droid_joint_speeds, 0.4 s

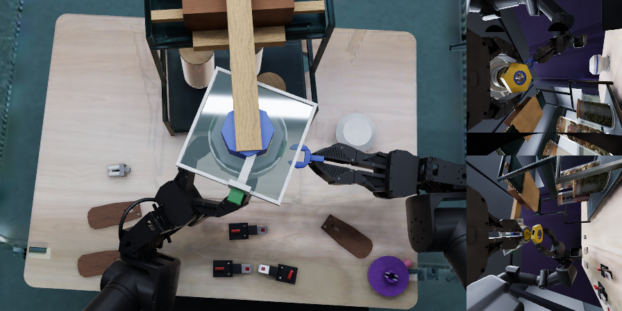R joints -13 -31 40 -59 123 41 -78, 360 -80 252, 6 95 31, -100 7 -1, 9. L joints 3 21 -38 -65 -139 66 42, 362 51 241, 52 -70 49, 81 59 -1, 84. Camera 167 53 1206, 20 1 -98, 6 -100 0

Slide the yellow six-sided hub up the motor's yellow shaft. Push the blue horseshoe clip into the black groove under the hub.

[0.00, 0.00, 0.00, 0.00, 0.00, 0.00, 0.00, 1.00, -0.09, 0.19, -0.11, -0.17, 0.26, -0.20, 0.24, 0.36]
